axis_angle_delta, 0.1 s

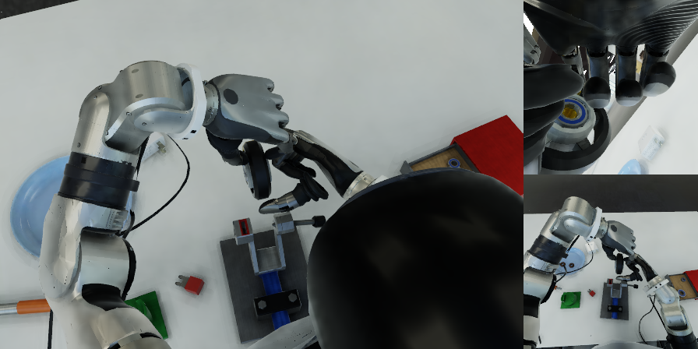R 276 8 162, 6 98 -20, -98 2 -20, 80, tips -15 -45 139, -18 -143 131, 5 -76 88, 19 -80 85, 30 -85 75. L 278 13 203, -1 0 -100, -1 -100 0, 19, tips -1 79 134, -3 112 133, 7 79 84, 22 81 85, 36 82 77. Camera -32 94 714, 48 -14 -86, -27 -96 0

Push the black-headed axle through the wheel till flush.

right position: 0.0 -2.7 0.0; rotation: -0.06 -0.30 -0.95 0.5; gripper: 8.4; thumb: 0.0 -0.1 0.0; little: 0.0 0.0 0.0
left position: 0.0 0.0 0.0; gripper: 0.0; ring: 0.0 0.0 0.0
